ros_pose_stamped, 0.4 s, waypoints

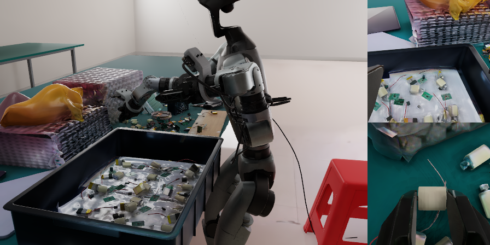R 428 -184 39, 58 -38 -72, -56 -83 -1, 21. L 156 284 267, 90 -35 -25, -35 -94 2, 82. Camera 17 1053 457, 13 -94 -32, -99 -14 0
right_pose: {position: {x: 0.4278, y: -0.1839, z: 0.0390}, orientation: {x: 0.887, y: -0.274, z: 0.356, w: 0.104}}
right_gripper: {position: 0.0208}
left_pose: {position: {x: 0.1556, y: 0.2842, z: 0.2675}, orientation: {x: 0.781, y: -0.135, z: 0.599, w: 0.118}}
left_gripper: {position: 0.0818}

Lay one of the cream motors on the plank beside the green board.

right_pose: {position: {x: 0.4032, y: -0.1985, z: 0.0821}, orientation: {x: 0.885, y: -0.224, z: 0.399, w: 0.087}}
right_gripper: {position: 0.0000}
